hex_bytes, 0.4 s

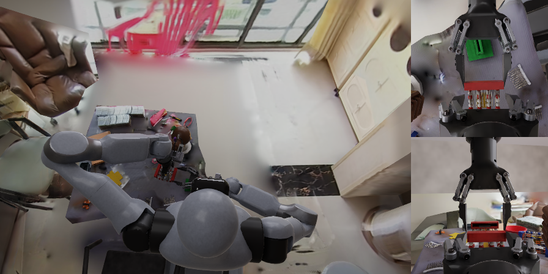R -147 1153 472, -97 -1 25, 25 0 97, 71. L -172 1150 477, 2 100 -1, -25 0 -97, 75. Camera 1291, 1 86 52, 100 -1 0

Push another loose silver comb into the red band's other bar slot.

8008008008008008006596D78F369581877887727E
